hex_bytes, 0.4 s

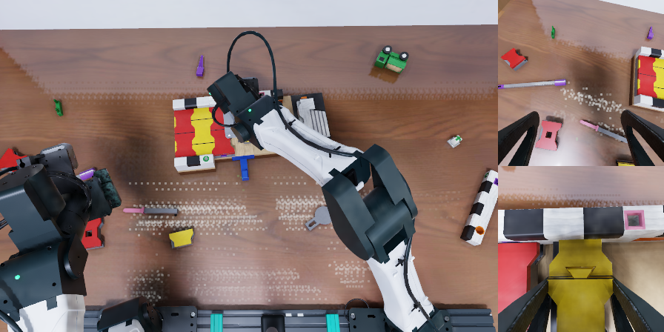R -22 744 402, -4 85 52, 100 0 9, 52. L -308 582 191, -24 69 69, 94 1 33, 80. Camera 794, -2 93 35, 100 2 0

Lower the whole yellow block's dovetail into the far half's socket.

7F980380280580A7FCE0B8008008008008008001ED
